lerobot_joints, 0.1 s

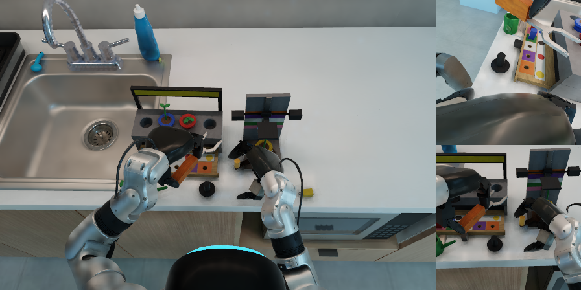R joints -21 -1 14 -5 -51 34 33, 329 -10 33, -11 82 -56, 96 23 14, 92, tips -44 27 119, -49 131 116, -61 44 48. L joints -38 44 -27 -29 39 39 -58, 298 89 121, -22 -38 -90, 84 -54 2, 67, tips 43 46 124, 46 123 118, 60 45 47. Camera 2 -2 722, 51 4 -86, 5 -100 -2
{"right_j1.pos": -21.1, "right_j2.pos": -1.0, "right_j3.pos": 13.6, "right_j4.pos": -5.0, "right_j5.pos": -50.5, "right_j6.pos": 34.0, "right_j7.pos": 33.1, "right_grip.pos": 96, "right_thumb_x.pos": -43.6, "right_thumb_y.pos": 26.9, "right_thumb_z.pos": 119.3, "right_index_x.pos": -48.6, "right_index_y.pos": 130.9, "right_index_z.pos": 116.2, "right_middle_x.pos": -60.7, "right_middle_y.pos": 44.1, "right_middle_z.pos": 48.4, "left_j1.pos": -38.2, "left_j2.pos": 43.6, "left_j3.pos": -27.3, "left_j4.pos": -28.7, "left_j5.pos": 38.8, "left_j6.pos": 38.7, "left_j7.pos": -58.2, "left_grip.pos": 68, "left_thumb_x.pos": 43.0, "left_thumb_y.pos": 46.3, "left_thumb_z.pos": 123.8, "left_index_x.pos": 46.4, "left_index_y.pos": 122.6, "left_index_z.pos": 118.2, "left_middle_x.pos": 60.3, "left_middle_y.pos": 44.6, "left_middle_z.pos": 47.5}

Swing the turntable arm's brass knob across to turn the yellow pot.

{"right_j1.pos": -21.5, "right_j2.pos": -5.4, "right_j3.pos": 15.5, "right_j4.pos": -8.6, "right_j5.pos": -51.4, "right_j6.pos": 34.8, "right_j7.pos": 40.8, "right_grip.pos": 100, "right_thumb_x.pos": -43.6, "right_thumb_y.pos": 27.1, "right_thumb_z.pos": 119.4, "right_index_x.pos": -48.4, "right_index_y.pos": 130.1, "right_index_z.pos": 116.3, "right_middle_x.pos": -60.7, "right_middle_y.pos": 44.1, "right_middle_z.pos": 48.4, "left_j1.pos": -38.2, "left_j2.pos": 43.6, "left_j3.pos": -27.3, "left_j4.pos": -28.7, "left_j5.pos": 38.8, "left_j6.pos": 38.7, "left_j7.pos": -58.2, "left_grip.pos": 55, "left_thumb_x.pos": 42.9, "left_thumb_y.pos": 46.6, "left_thumb_z.pos": 123.6, "left_index_x.pos": 46.6, "left_index_y.pos": 123.4, "left_index_z.pos": 118.2, "left_middle_x.pos": 60.3, "left_middle_y.pos": 44.6, "left_middle_z.pos": 47.5}
